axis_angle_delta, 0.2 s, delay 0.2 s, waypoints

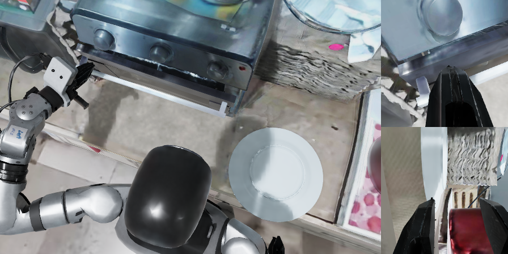R 32 -249 45, 98 19 -8, 8 2 100, 43. L 245 284 268, 91 -26 -33, -33 -93 -17, 0. Camera -3 -33 950, 27 9 -96, 32 -95 0

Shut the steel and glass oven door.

right position: 0.0 0.0 0.0; rotation: 0.13 0.95 -0.28 0.5; gripper: 4.4
left position: -0.2 0.1 0.2; rotation: -0.23 -0.96 0.17 0.5
